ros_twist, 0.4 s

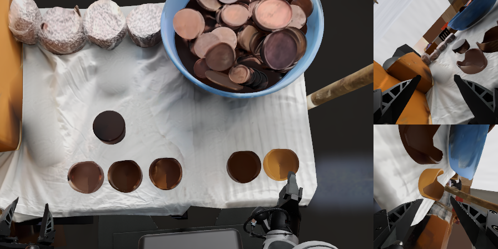R 198 -274 57, 83 -32 -46, 45 -12 89, 68. L 178 375 122, 97 -9 -21, -21 -69 -69, 79. Camera 109 0 1067, 25 -2 -97, -6 -100 0

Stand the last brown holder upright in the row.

right_twist: {linear: {x: -0.002, y: 0.001, z: 0.086}, angular: {x: 0.03, y: -0.01, z: -0.02}}
right_gripper: {position: 0.047}
left_twist: {linear: {x: 0.000, y: 0.000, z: 0.000}, angular: {x: 0.00, y: 0.00, z: 0.00}}
left_gripper: {position: 0.079}
